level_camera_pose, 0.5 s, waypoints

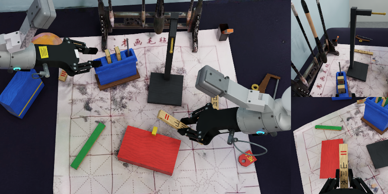R 87 687 241, -71 69 13, 30 14 94, 17. L -121 662 402, 83 49 26, 30 1 -95, 27. Camera 808, 0 91 41, 100 0 0
R522672310429569513530514594017 L470666350583549526530501405027

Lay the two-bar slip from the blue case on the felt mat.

R525680310448584518549511586000 L469665353582550527531501405028
